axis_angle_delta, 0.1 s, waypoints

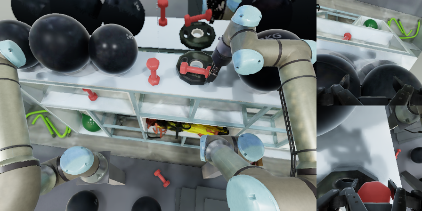R 304 -231 961, 6 12 -99, -88 47 1, 61. L 376 590 1057, 47 -2 -88, 1 100 -1, 88. Camera -172 19 1629, 46 -1 -89, -7 -100 -2

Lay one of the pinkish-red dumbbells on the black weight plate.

right position: 0.0 0.3 -0.8; rotation: -0.93 0.37 0.05 0.9; gripper: 2.2
